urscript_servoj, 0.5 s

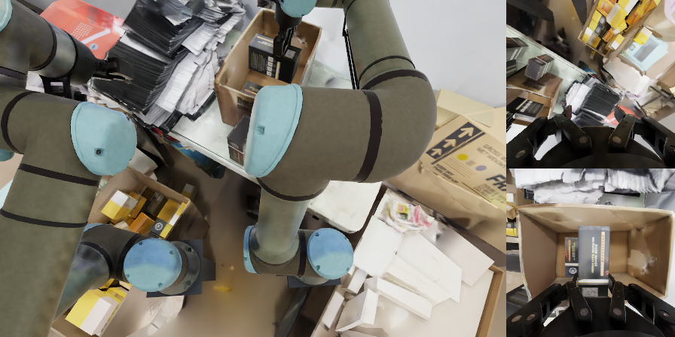R joints 83 -76 84 -99 -90 111, 603 -156 245, 0 0 -100, 88 -47 0, 60. L joints 72 -127 113 -103 -82 -14, 371 271 410, 48 0 -88, 2 100 1, 87. Camera -45 -8 871, 38 -4 -92, -6 -100 2
servoj([1.4423, -1.3204, 1.4745, -1.7228, -1.5730, 1.9391]) # right
rq_move(80) # right
servoj([1.2593, -2.2163, 1.9646, -1.8027, -1.4265, -0.2472]) # left
rq_move(1) # left

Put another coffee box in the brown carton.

servoj([1.4439, -1.2525, 1.6763, -1.9904, -1.5733, 1.9406]) # right
rq_move(83) # right
